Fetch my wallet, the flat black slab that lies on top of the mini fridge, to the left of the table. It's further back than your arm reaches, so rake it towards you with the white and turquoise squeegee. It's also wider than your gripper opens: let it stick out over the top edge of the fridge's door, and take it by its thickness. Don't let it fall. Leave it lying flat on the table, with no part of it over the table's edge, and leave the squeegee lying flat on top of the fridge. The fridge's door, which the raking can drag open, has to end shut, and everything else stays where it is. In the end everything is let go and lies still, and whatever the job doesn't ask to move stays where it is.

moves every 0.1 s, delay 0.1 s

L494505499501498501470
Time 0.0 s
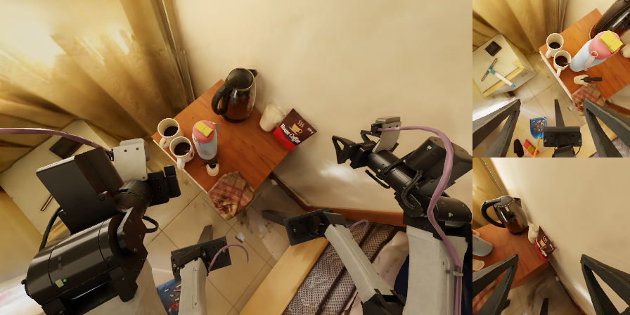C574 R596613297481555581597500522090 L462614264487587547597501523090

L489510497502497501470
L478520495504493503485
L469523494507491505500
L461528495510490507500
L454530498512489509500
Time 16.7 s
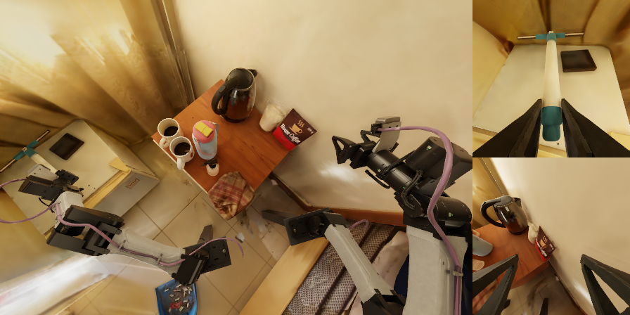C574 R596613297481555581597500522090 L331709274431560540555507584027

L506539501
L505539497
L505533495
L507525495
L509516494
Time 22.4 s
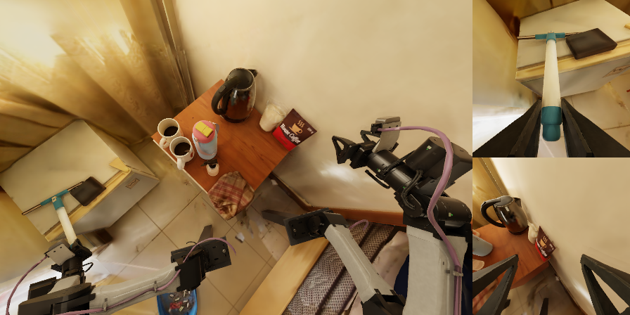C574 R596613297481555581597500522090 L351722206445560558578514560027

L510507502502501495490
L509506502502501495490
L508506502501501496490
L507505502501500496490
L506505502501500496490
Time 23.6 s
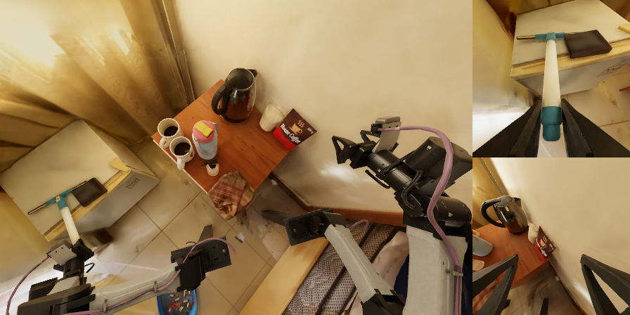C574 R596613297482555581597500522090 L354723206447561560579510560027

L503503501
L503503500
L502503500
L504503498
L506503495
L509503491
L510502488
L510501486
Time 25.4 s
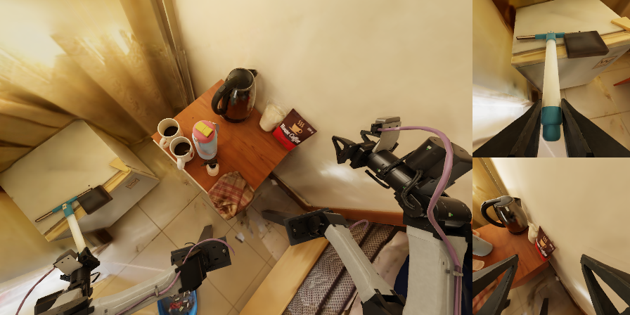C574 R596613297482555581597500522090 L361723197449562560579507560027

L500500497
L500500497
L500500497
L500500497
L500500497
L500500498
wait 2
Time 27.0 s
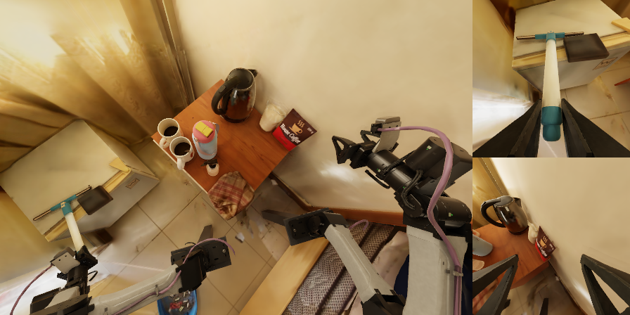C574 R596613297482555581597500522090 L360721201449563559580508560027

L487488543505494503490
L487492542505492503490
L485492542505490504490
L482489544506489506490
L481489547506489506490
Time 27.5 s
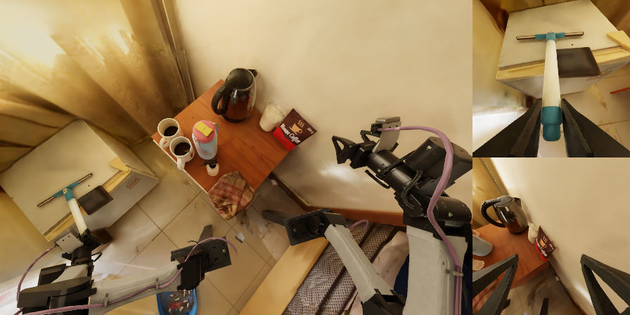C574 R596613297482555581597500522090 L360721218448563558577505563027

L481490551506488506490
L482492553506487506490
L484496556507486506490
L487501556507486505490
L488505555507485504490
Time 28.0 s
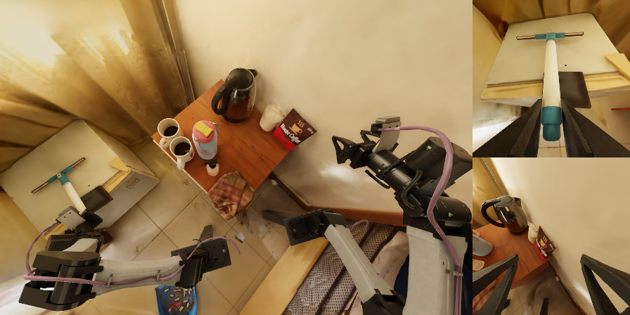C574 R596613297482555581597500522090 L357719239441559555571506570027

L488508554507484504490
L484505555507484505490
L482501556508484506490
L481498556508483507490
L482499554509483506490
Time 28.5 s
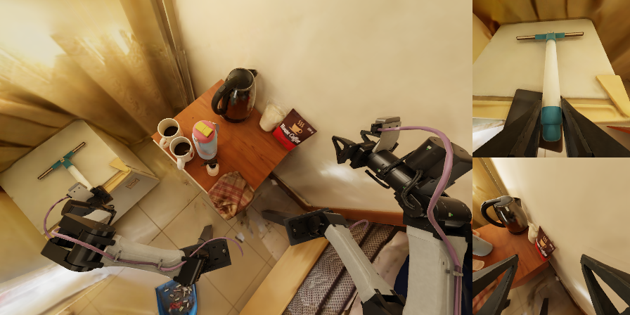C574 R596613297482555581597500522090 L357723262436559549563504577027

L485501551508483506490
L487505547508484504490
L489512537507485504490
L490518529507487504490
L491522516506489504490
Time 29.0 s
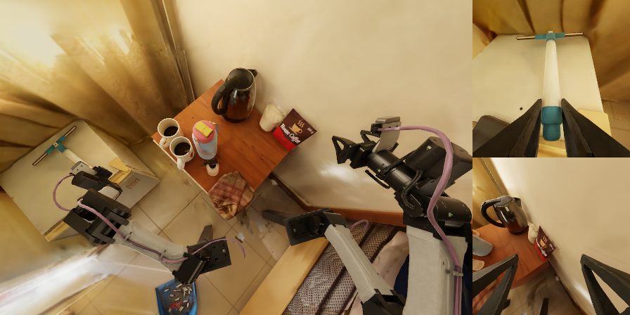C574 R596613297482555581597500522090 L353723284428553545555503584027

L492523509506491504490
L492520504506492504490
L490515503506493505490
L490511504506494506490
L492513503506495506490
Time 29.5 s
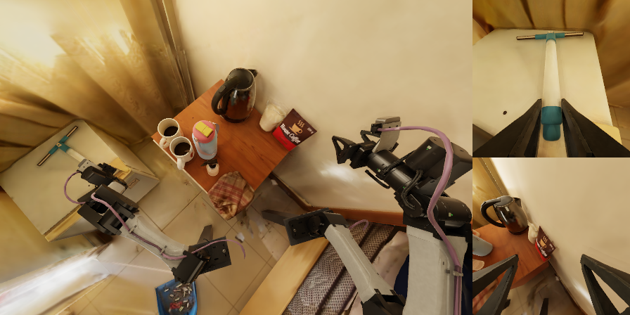C574 R596613297482555581597500522090 L352731287425551542550503586027

L494514502506496506490
L496515502506496505490
L498512501505496504490
L499510501505496503490
L500508500504496503490
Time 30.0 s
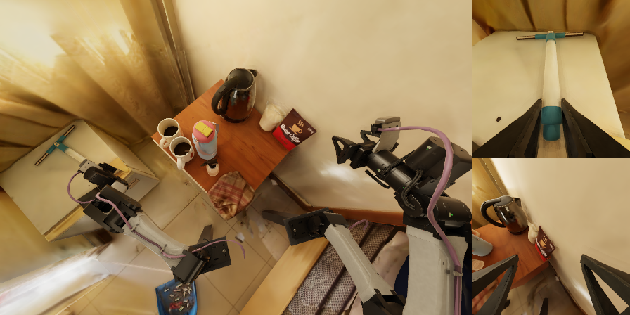C574 R596613297482555581597500522090 L350733288423548543550503587027

L500508500504496503490
L500508500504496503490
L500508499504496503490
L500508499504496502490
L500508499504496502490
L500508499504496502490
L500508499504496502490
L500508500504496502490
L501508500504496502490
L501506499503497502490
L500505498503497502490
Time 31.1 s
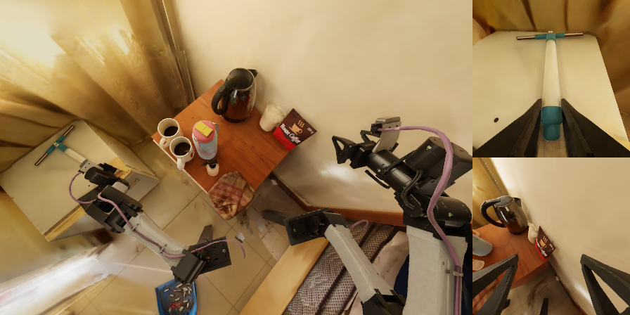C574 R596613297482555581597500522090 L349734288422546543549502587027

L500505498503497502490
L500505498503497502490
L501505499502497502490
L501505499502497502490
L501505499502497502490
L500505498502497502490
L500505498502497501490
L500505498502497501490
L500505498502497502490
L500505498502497502490
L500505498502497502490
L500505498502497501540
L500505498502497502540
L500504498502497501540
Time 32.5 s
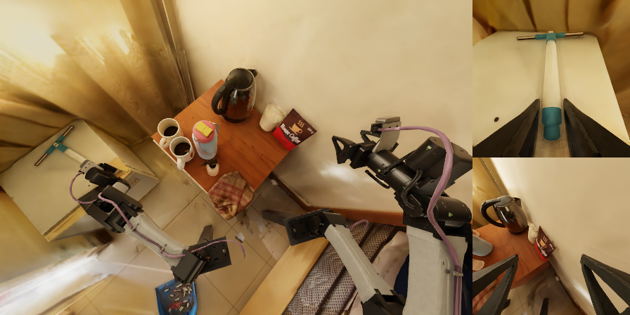C574 R596613297482555581597500522090 L349734288422545542548502588049

L502506499502498500524
L503509498501499499520
L504510498501499499508
L504510498
L505511499
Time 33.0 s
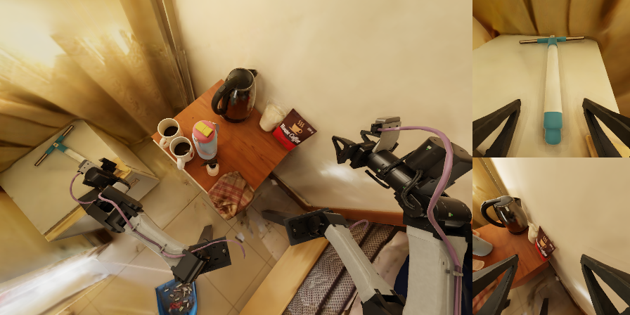C574 R596613297482555581597500522090 L348733288420543542547501588089

L505511499
L505511498
L505512498
L506505497
L508497496
L512484494
L511466495
L506444496500501504500
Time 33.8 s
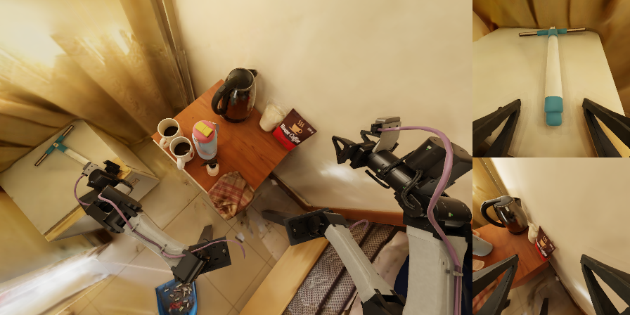C574 R596613297482555581597500522090 L353735285422547541547502588089

L504434494500503508500
L507444485495508514500
L512459476490513518500
L514478468485517521500
L514487464482519523500
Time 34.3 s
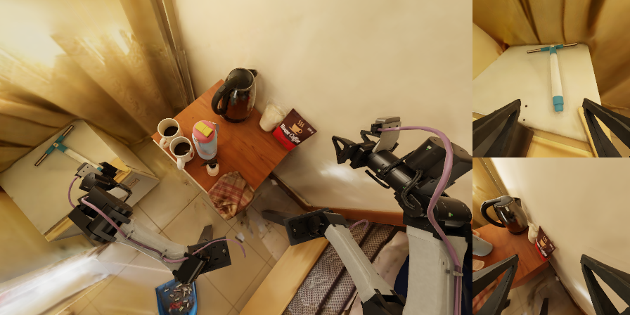C574 R596613297482555581597500522090 L358719279421543543553512584089

L513486467481521526500
L513481472482524528500
L514480474482525529500
L517483473481525528500
L519487473481525528500
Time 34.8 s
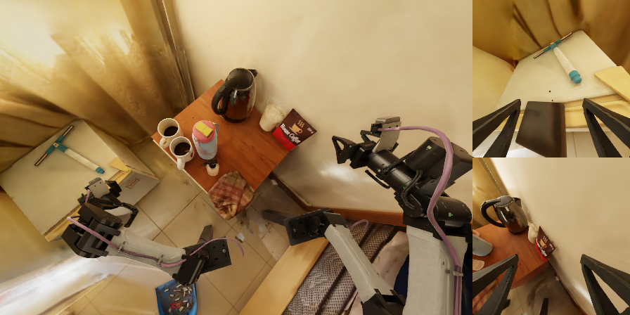C574 R596613297482555581597500522090 L363719262422535552562545564089

L522491473480526527500
L524495474480526526500
L527501473479526524500
L528507475479525523500
L528512476480524522500
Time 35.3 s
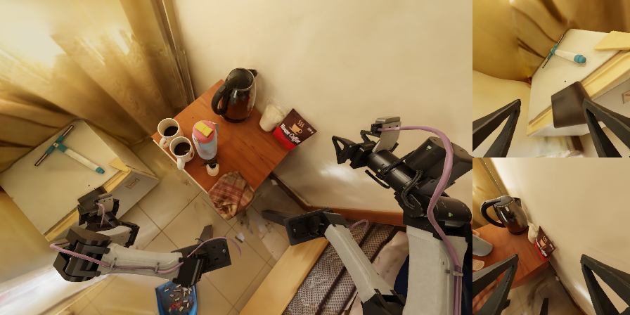C574 R596613297482555581597500522090 L367714247426525563555576534089

L524521479480523522500
L521528481481522522500
L513535487483519522500
L506539492485517521500
L500541497488513519500
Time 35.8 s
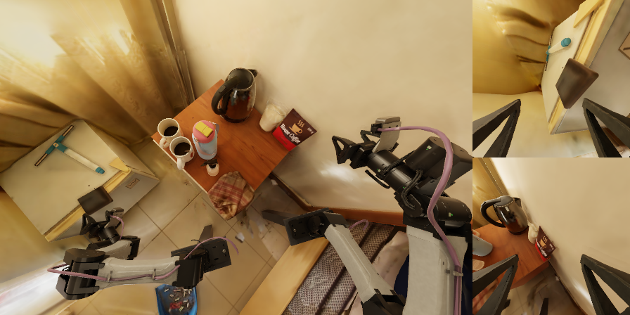C574 R596613297482555581597500522090 L369721235433521571534594504089

L498543500490511517500
L500539500493509513500
L502534500494507509500
L507523501497505503500
L509516502498504499500
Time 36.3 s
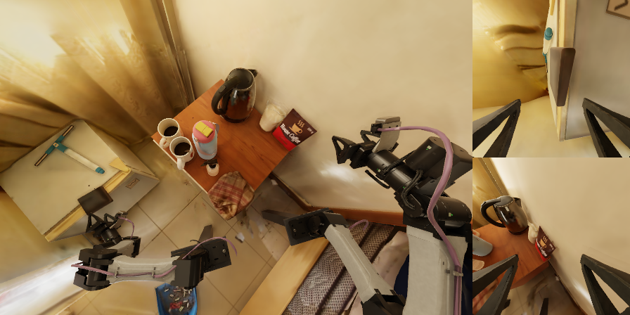C574 R596613297482555581597500522090 L365733234436513575510599491089

L511513503500503497500
L511513502500503496500
L510513502500503495500
L511513502500503495500
L510513502501502495500
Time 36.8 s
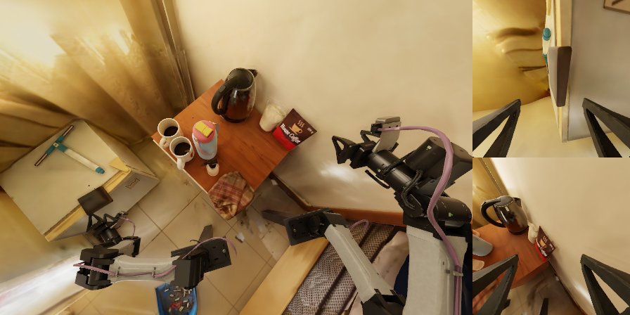C574 R596613297482555581597500522090 L365734234436513576507599489089

L510513501501502494500
L510513501501502494500
L510513501501502494500
L510513501501502494500
L510513501501502494500
L510513501501501494500
L508511501501501495500
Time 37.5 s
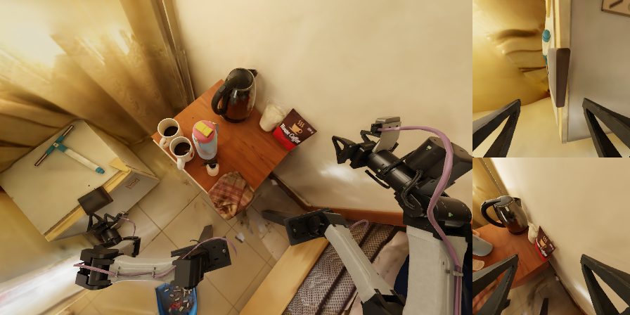C574 R596613297482555581597500522090 L365734234437513577507599489089

L506508501501501496500
L503504501501500497500
L503503501
L502503500
L502503500
L502503501
L502503500
L502503500
L502503500
L502503500
L502503501
L500505505501501498500
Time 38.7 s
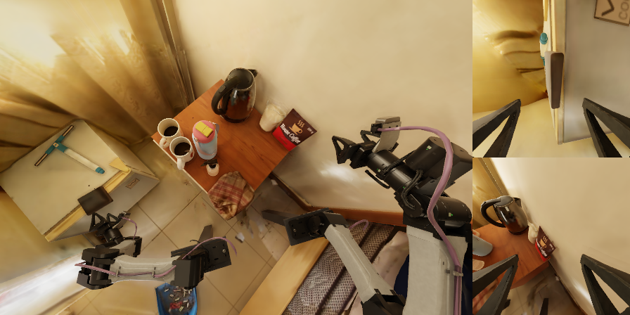C574 R596613297482555581597500522090 L367736234438514577509599489089

L498506509502502499500
L495507514503502501500
L493507517503503501500
L492504521504503502500
L491501521504503502500
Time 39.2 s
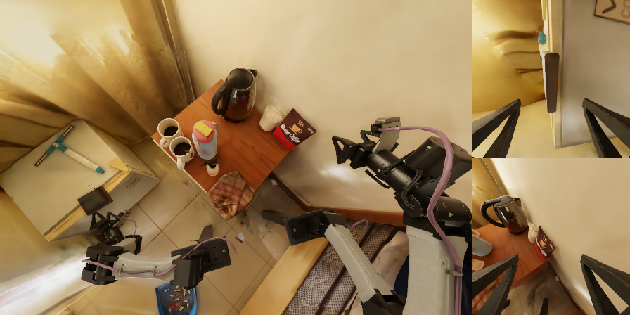C574 R596613297482555581597500522090 L365739236439512578508599491089

L491498518504502501500
L491497515503501501500
L490496514503500501500
L490496513503499501500
L491496512503498501500
